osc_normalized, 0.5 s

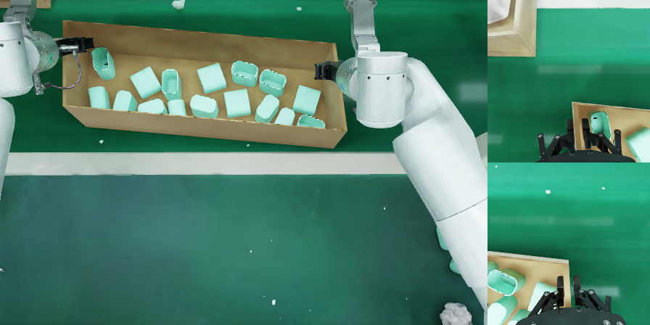R 636 -180 96, 51 2 -86, 5 -100 0, 12. L 686 286 102, 51 2 -86, 4 -100 0, 11. Camera 300 -7 856, 21 -1 -98, -2 -100 1

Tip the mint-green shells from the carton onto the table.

[-0.006, -0.002, -0.005, 0.000, 0.003, -0.004, 1.00, 0.000, -0.003, 0.000, 0.005, -0.001, 0.000, 1.00]
